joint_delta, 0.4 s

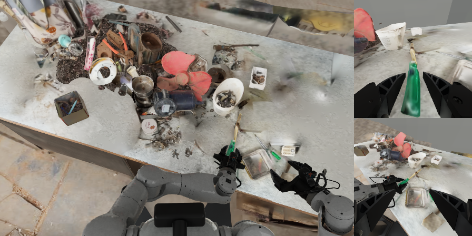R joints 11 56 -7 -129 56 31 49, 256 -403 233, 74 34 -58, 41 -91 -2, 80. L joints 40 -106 16 -68 -79 -3 70, 412 -264 18, 84 -29 -46, -36 -93 -7, 50. Camera 4 10 1219, 43 -1 -90, 0 -100 1

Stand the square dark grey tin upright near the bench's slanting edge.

L480515483436490522539501
